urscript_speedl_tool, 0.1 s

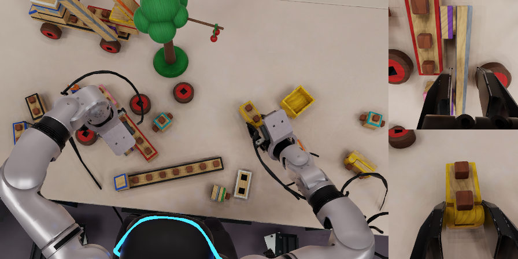R 146 881 265, -44 52 73, 86 1 50, 32. L -195 856 235, -1 100 -4, -77 -3 -63, 25. Camera 917, 0 96 27, 100 0 0

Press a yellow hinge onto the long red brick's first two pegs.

speedl(in_tool([0.029, -0.128, 0.015, 0.06, 0.09, 0.03]), a=5) # right
rq_move(255) # right
speedl(in_tool([0.000, 0.000, 0.000, 0.00, 0.00, 0.00]), a=5) # left
rq_move(180) # left
